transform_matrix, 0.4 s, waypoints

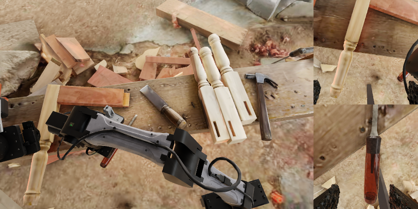R 272 124 88, 10 -7 -99, -68 -73 -2, 55. L 272 293 297, 45 1 -89, 1 -100 0, 94. Camera 49 10 799, 41 -11 -91, -26 -97 0
right matrix: 0.724 -0.683 0.101 0.272 -0.679 -0.731 -0.072 0.124 0.123 -0.017 -0.992 0.088; gripper: 0.055
left matrix: 0.891 0.012 0.454 0.272 0.010 -1.000 0.007 0.293 0.454 -0.002 -0.891 0.297; gripper: 0.094

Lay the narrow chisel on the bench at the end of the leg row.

right matrix: 0.711 -0.693 0.122 0.270 -0.681 -0.721 -0.129 0.115 0.177 0.009 -0.984 0.091
